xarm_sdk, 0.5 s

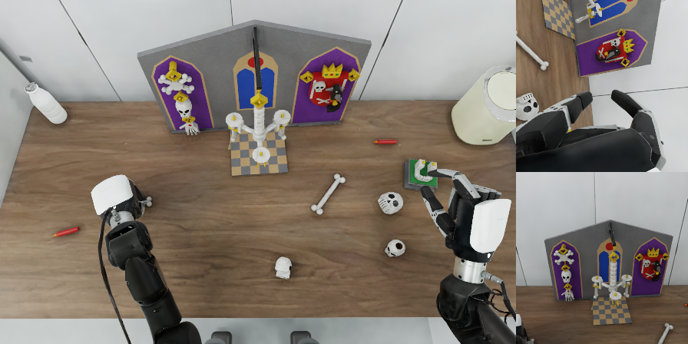R 396 -321 248, 83 41 -37, 45 -11 89, 23, tips -8 133 177, -5 177 172, -12 129 110, -34 125 105, -51 127 109. L 439 301 11, 10 -23 -97, 96 29 3, 8, tips 50 142 167, 46 171 161, 41 131 105, 62 128 97, 78 128 96. Camera 149 0 849, 41 0 -91, -1 -100 0
right.set_servo_cartesian([396.1, -321.4, 248.1, 112.6, -16.1, 109.9])
right.set_gripper_position(192)
right.move_thumb(-8.4, 133.1, 177.4)
right.move_index(-5.4, 176.8, 171.7)
right.move_middle(-12.3, 129.0, 110.4)
right.move_ring(-34.1, 125.3, 105.0)
right.move_little(-50.8, 127.0, 108.9)
left.set_servo_cartesian([439.5, 300.9, 10.7, 178.1, 14.5, 106.5])
left.set_gripper_position(67)
left.move_thumb(49.6, 142.3, 166.9)
left.move_index(45.6, 171.2, 160.9)
left.move_middle(40.5, 131.3, 105.0)
left.move_ring(62.1, 128.0, 97.0)
left.move_little(77.9, 128.1, 95.8)

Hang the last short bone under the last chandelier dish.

right.set_servo_cartesian([396.2, -321.5, 248.2, 112.6, -16.1, 109.9])
right.set_gripper_position(251)
right.move_thumb(-8.3, 133.6, 177.3)
right.move_index(-5.3, 176.4, 171.6)
right.move_middle(-12.3, 129.0, 110.3)
left.set_servo_cartesian([425.8, 286.3, 43.6, 166.3, 0.2, 95.6])
left.set_gripper_position(0)
left.move_thumb(49.7, 142.1, 166.9)
